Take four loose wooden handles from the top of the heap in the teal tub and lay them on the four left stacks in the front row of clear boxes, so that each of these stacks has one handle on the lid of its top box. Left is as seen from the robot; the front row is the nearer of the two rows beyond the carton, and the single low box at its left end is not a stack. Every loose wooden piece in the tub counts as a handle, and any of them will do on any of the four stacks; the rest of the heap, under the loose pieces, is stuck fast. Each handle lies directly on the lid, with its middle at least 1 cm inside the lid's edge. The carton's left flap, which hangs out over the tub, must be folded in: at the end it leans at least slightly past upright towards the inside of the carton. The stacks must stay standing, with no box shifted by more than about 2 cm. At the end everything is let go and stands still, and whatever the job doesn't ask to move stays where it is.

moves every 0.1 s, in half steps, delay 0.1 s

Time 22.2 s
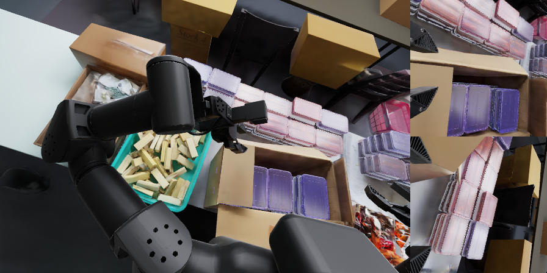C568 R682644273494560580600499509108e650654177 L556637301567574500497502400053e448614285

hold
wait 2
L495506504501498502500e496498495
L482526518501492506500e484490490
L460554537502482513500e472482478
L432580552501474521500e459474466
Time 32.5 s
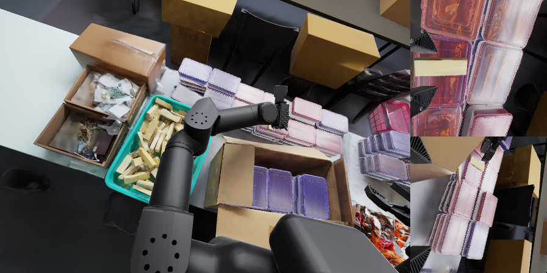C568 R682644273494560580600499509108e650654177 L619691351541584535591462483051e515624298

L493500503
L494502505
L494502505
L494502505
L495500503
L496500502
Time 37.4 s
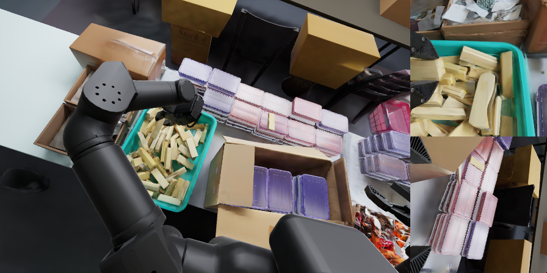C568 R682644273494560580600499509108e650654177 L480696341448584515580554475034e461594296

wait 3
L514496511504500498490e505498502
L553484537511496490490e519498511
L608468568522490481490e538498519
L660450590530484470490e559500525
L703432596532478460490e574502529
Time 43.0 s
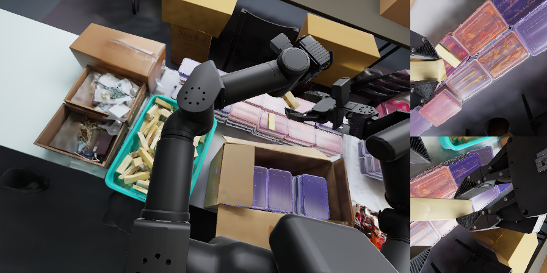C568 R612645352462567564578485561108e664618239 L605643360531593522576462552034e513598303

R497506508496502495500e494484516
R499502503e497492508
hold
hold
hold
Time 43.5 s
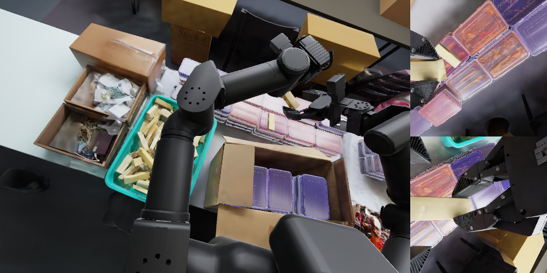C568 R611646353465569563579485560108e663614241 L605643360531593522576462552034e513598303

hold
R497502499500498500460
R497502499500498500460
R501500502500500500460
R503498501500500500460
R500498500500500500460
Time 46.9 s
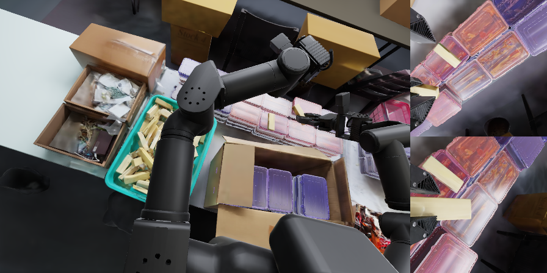C568 R652682351472580554592506539032e665618236 L605643361531593523576462552080e513598303

R594574455487516500490e507508486
R537530480496506500490e504504494
R507506497
hold
hold
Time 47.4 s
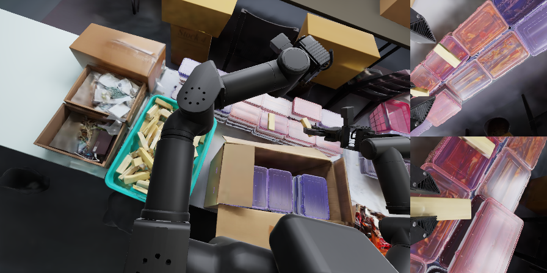C568 R668695344476583550595509530032e666620234 L605643361531593523576462552080e513598303

hold
R500512500
R497524499
R496534497
R496530497
R496524497
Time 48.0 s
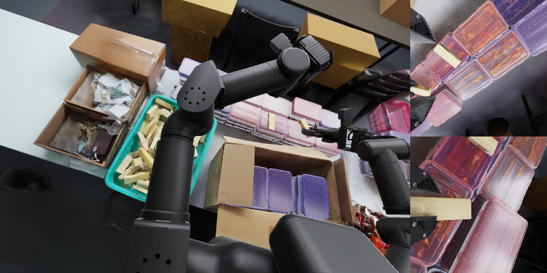C568 R667698344476583550595509529032e666622234 L605643361531593523576462552080e513598303

R499518498
R498512501500500500524
R500506500500500500524
R498502501499500498522
R500502500497500499509
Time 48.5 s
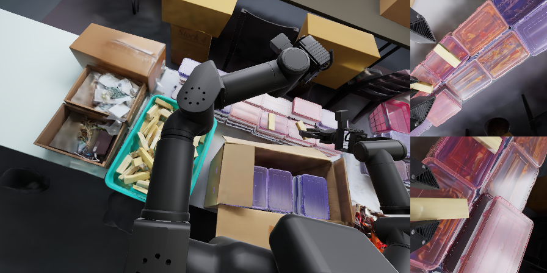C568 R667701344477583550595509529050e665623234 L605643361531593523576462552080e513598303

hold
hold
hold
hold
R500488500
R500476500
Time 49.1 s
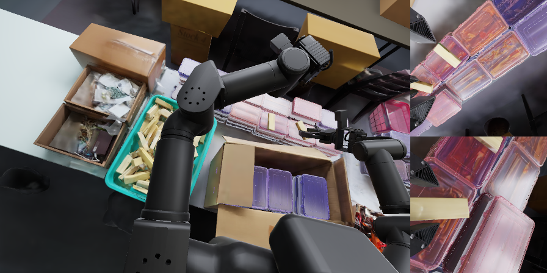C568 R667701344477584549595509529055e665623234 L605643361531593523576462552080e513598303

R501468502
R503468501
R503476501
R503476501
R503472501
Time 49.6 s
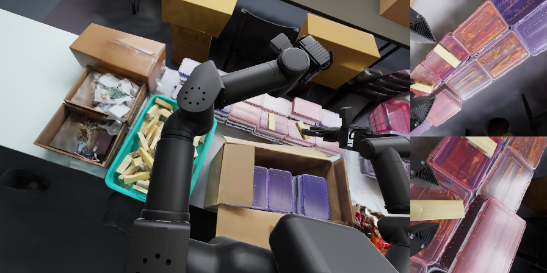C568 R667695344477584549595509529055e666620234 L605643361531593523576462552080e513598303

R504466503
R504466503
R503472501
R501484502
R500494500
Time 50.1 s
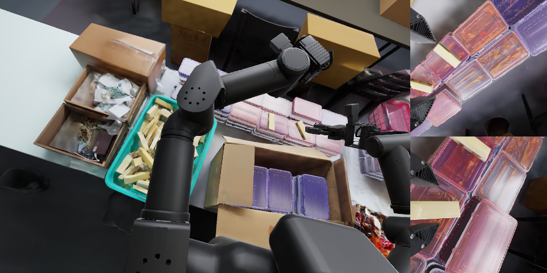C568 R668689344477584549595509529055e667618234 L605643361531593523576462552080e513598303

hold
hold
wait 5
L486510509500498500500e490504503
L448534529502490504500e468512507
L389570555503478510500e432522510
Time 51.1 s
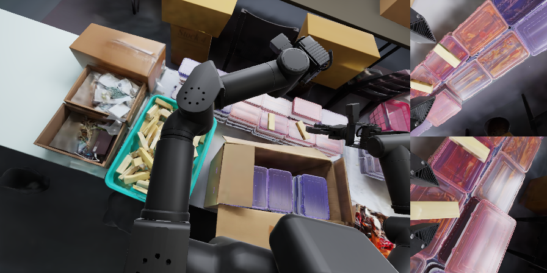C568 R668688344477584549595509529055e667618234 L603644361530592523576462553080e510599303

L333602569503470516500e402530509
L290628562505466520500e379536502
L257646543503464525500e362540489
L234656514500464527500e356538473
L231654480497464526500e357534460
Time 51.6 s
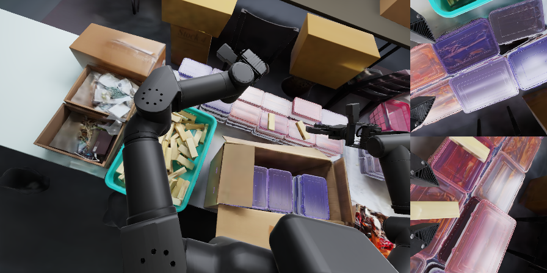C568 R668688344477584549595509529055e667618234 L555673375507594532564471571080e484607303

L235642447494466525500e364526447
L263622422493472523500e380518440
L298596417493476519500e401512441
L353568424493482514500e428506450
L410538450495488509500e456502468
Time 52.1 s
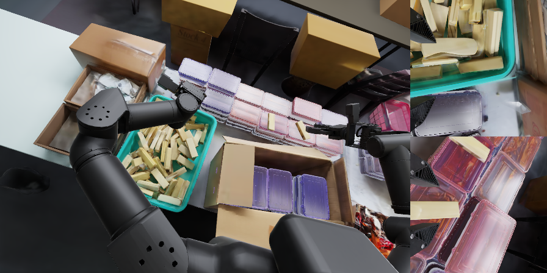C568 R668688344477584549595509529055e667618234 L496703361481594527547485587080e455612291

L465514479e481500484
L489502496
L496500500
L494500501
L494498501
L496498500
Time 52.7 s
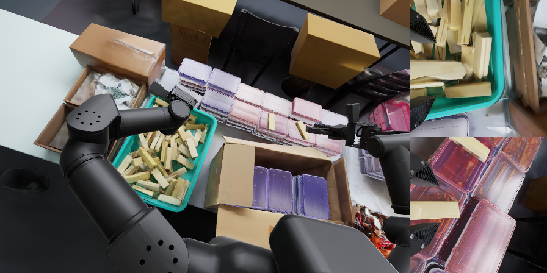C568 R668688344477584549595509529055e667618234 L489706357478594525544487589080e450613287

hold
hold
hold
L500530504502500499470
L502560508504502498470
L506560499501502497477
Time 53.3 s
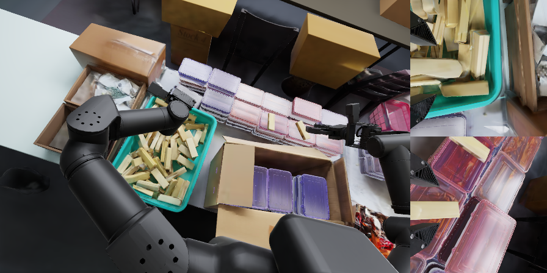C568 R668688344477584549595509529055e667618234 L488709358478594527544485589066e450614287

L507536497499502498492
L508518498
L511508499498502501460e505518497
L510504497498502501460e503516496
L510506497499500498460
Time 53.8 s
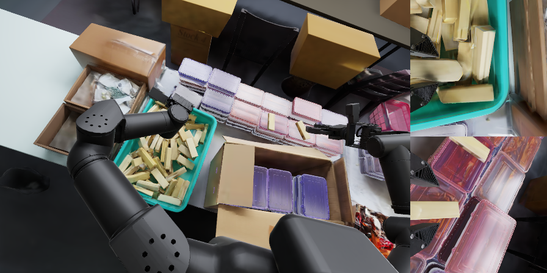C568 R668688344477584549595509529055e667618234 L488715359478594528544484588037e452618287

L507506497499502498468
L507506497499502498468
L507506497499502498468
L505470491
L502432486
L497406493
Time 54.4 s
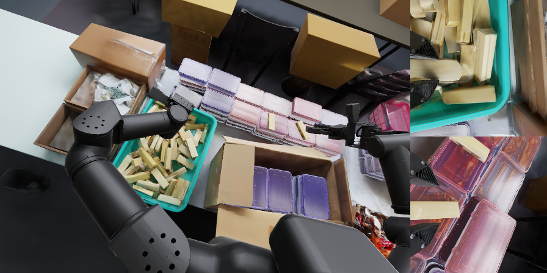C568 R668688344477584549595509529055e667618234 L488712357479594527545485588033e450617286

L497402495
L501442497
L504480503
hold
hold
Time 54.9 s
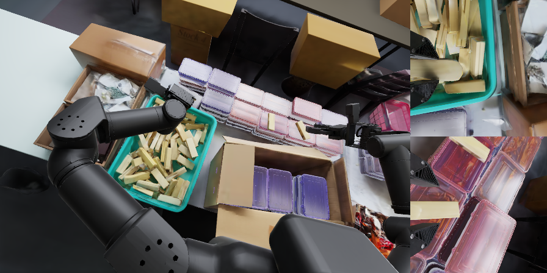C568 R668688344477584549595509529055e667618234 L488698356479594527545484588033e446611284

hold
L520498510502506499490e511504508
L574496538507520497490e532512525
L653492564512538492490e564526547
L720488570515552486490e593540555
L760486557516558479490e609550552
L777486527513558476490e621554544
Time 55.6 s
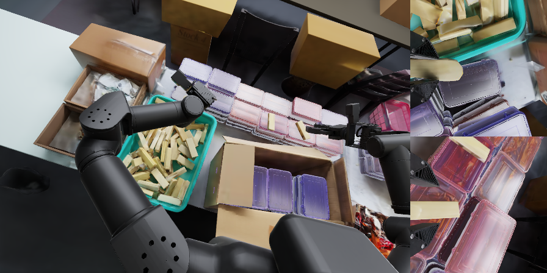C568 R668688344477584549595509529055e667618234 L522695368496591541567472569033e459617292

L769484498509552478490e626554531
L739484477507544477490e614550516
L686488467504534480490e589540506
L611496473501520488490e555524500
L547500487499508494490e524510500
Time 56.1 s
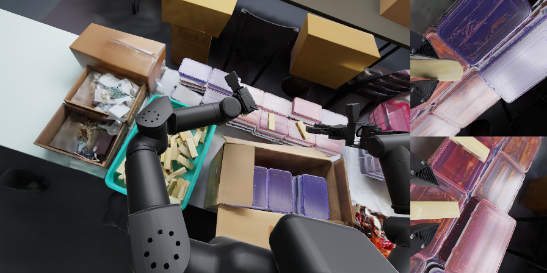C568 R668688344477584549595509529055e667618234 L579691367529586543581454536033e485628298

L512500497
L505500497
L505500497
L504500498
L505500497
L505500497
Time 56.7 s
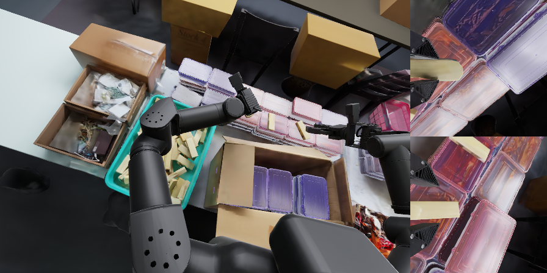C568 R668688344477584549595509529055e667618234 L582691366531585542581453534033e487629298

L503500496
hold
hold
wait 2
L512526507
L523548511
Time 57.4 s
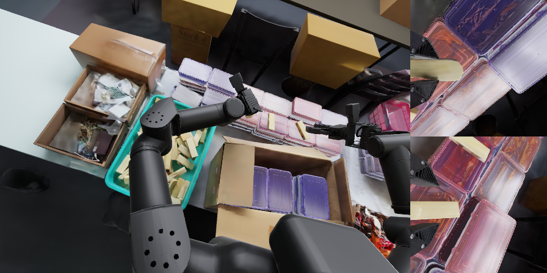C568 R668688344477584549595509529055e667618234 L583691366532585542581452534033e488629298

L521546503
L510528502
L505514502
L502510499499502503514
L504504498501502502514
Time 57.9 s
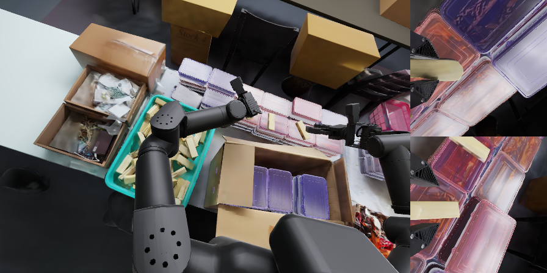C568 R668688344477584549595509529055e667618234 L586699368532585542581453535033e493631297

L503500501500500500512
L503498501500500500505
hold
hold
hold
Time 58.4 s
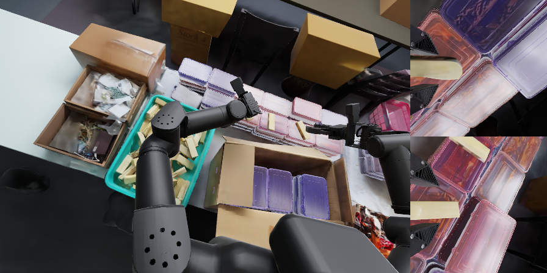C568 R668688344477584549595509529055e667618234 L586699368532585542581453534046e493631297

hold
L483468493
L467434487
L473448500
L489482505
L493502499
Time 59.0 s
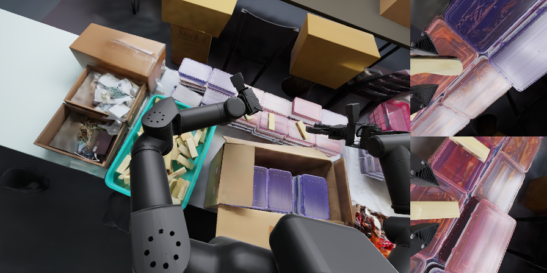C568 R668688344477584549595509529055e667618234 L584690366532585542581453534046e488628298

L491504500
L492504502
L494504501
L496502500
L496502502
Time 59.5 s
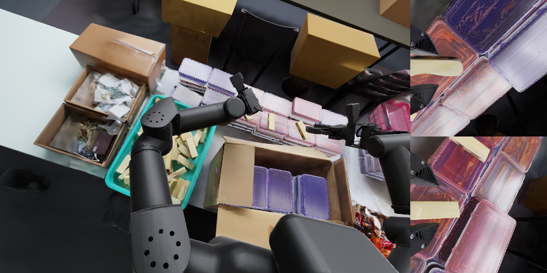C568 R668688344477584549595509529055e667618234 L583691366532585542581453534046e488628298

hold
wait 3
L492502497501502502500e494496501
L465506488500506509500e474488501
L429510476498514519500e450474502
L392516461493518528500e428462499
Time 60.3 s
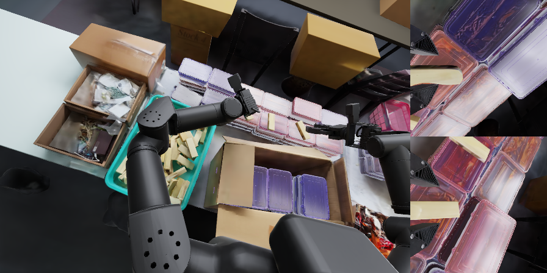C568 R668688344477584549595509529055e667618234 L577692363529587540585458532046e483626298

L358522444490520534500e412452491
L332526423485522538500e397446480
L311526402481520540500e391442466
L305522380476520538500e388442452
L311514360472518533500e391448439
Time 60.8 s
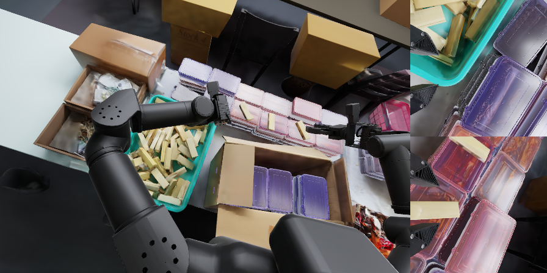C568 R668688344477584549595509529055e667618234 L536700343504597523598491518046e459615292

L331504346468516526500e399454428
L360496341467514520500e412464422
L389490351470512512500e428474424
L423488371474510506500e445482431
L451488402482506504500e462490447
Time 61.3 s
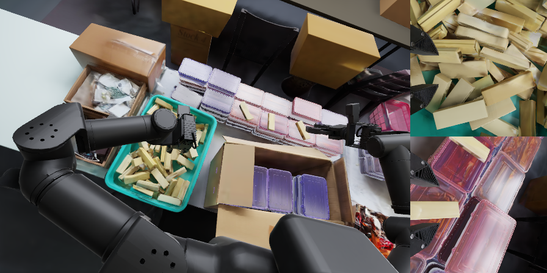C568 R668688344477584549595509529055e667618234 L498700304486599495599514504046e437605275

L477490442489504501500e478496468
L491494477e492498488
hold
hold
hold
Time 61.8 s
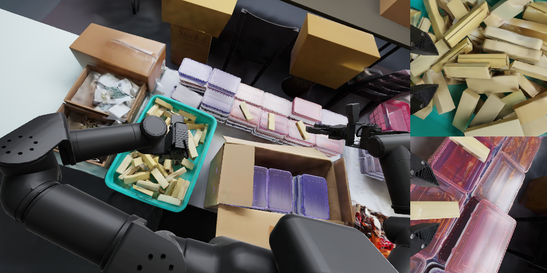C568 R668688344477584549595509529055e667618234 L493699293485598488599515501046e432604269

hold
L497528499
L493558499
L488568494
L491560495
L492556497
